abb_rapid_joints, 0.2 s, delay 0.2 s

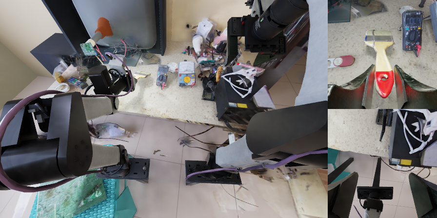R joints -12 85 111 -87 -6 -10, 276 -224 324, 51 1 -86, 0 -100 0, 87. L joints 12 76 26 37 28 4, 378 183 146, 94 -28 -20, -27 -96 4, 32. Camera -76 0 568, 56 4 -83, 4 -100 -2
T_ROB_R: MoveAbsJ [-11.9,84.7,111.2,-86.6,-6.2,-10.3], vmax, fine, tool0;
T_ROB_R: g_MoveTo 86.7;
T_ROB_L: MoveAbsJ [12.3,76.2,25.7,37.1,28.2,4.0], vmax, fine, tool0;
T_ROB_L: g_MoveTo 31.6;

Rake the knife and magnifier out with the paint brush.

T_ROB_R: g_MoveTo 86.6;
T_ROB_L: MoveAbsJ [14.2,91.0,15.9,57.6,28.6,6.1], vmax, fine, tool0;
T_ROB_L: g_MoveTo 0.0;
